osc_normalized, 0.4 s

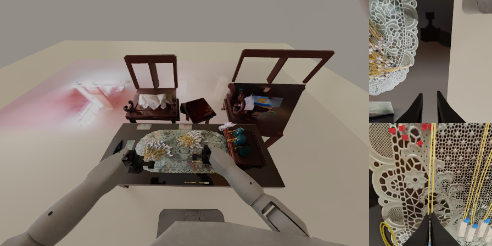R 478 -104 41, 0 0 -100, 100 -1 0, 2. L 377 337 174, -1 0 -100, -100 2 1, 17. Base. Camera 158 59 914, 63 0 -78, 1 -100 0

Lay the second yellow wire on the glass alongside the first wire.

[-0.316, 0.180, -0.004, 0.000, 0.010, 0.012, 1.00, 0.000, 0.000, 0.000, 0.000, 0.000, 0.000, 0.61, 0.000, 0.000, 0.000]
